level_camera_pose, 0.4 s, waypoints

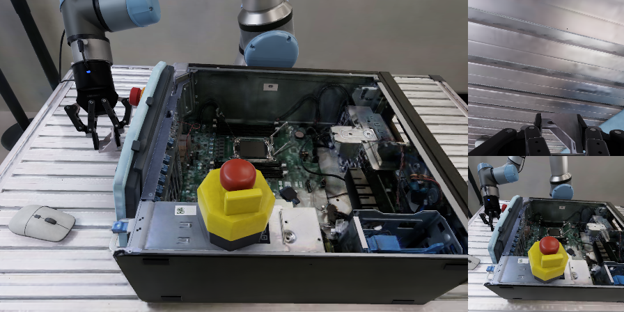R -256 449 451, 19 73 -65, 96 -2 26, 42. Camera 480, 3 73 69, 100 -5 0
R436612363519573435596498526042

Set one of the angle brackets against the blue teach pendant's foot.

R436616363520570432596500528001
